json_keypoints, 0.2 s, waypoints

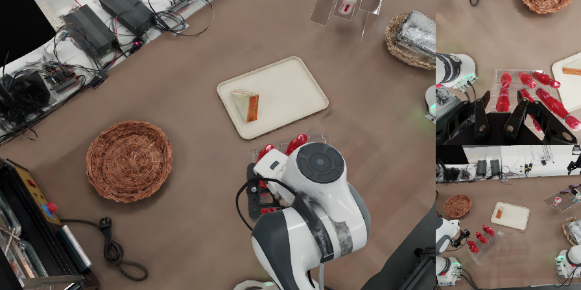R 154 -210 254, 0 -1 -100, 74 -67 0, 65. Camera 147 10 1018, 28 -26 -92, -66 -75 0
{"arm": {"points": [153.7, -209.8, 374.3, 122.2, -181.9, 254.2, 185.3, -239.1, 254.5]}}

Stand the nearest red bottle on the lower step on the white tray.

{"arm": {"points": [154.4, -211.1, 362.4, 125.6, -185.2, 242.4, 182.8, -237.6, 242.5]}}
